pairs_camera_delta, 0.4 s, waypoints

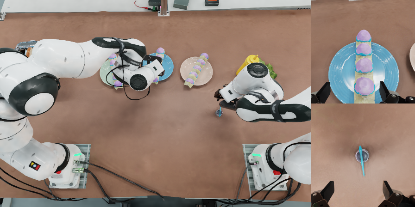R 378 -9 995, 4 32 95, -95 -27 13, 89. L -20 -199 1065, 14 -34 93, 98 18 -8, 88. Camera 1046, -2 -32 -95

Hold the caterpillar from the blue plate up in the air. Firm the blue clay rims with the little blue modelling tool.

R: position x=-5 y=+9 z=+13 rotation rx=+0.2 ry=-2.3 rz=-4.6 | L: position x=+19 y=-5 z=+8 rotation rx=+2.9 ry=+0.6 rz=-0.1
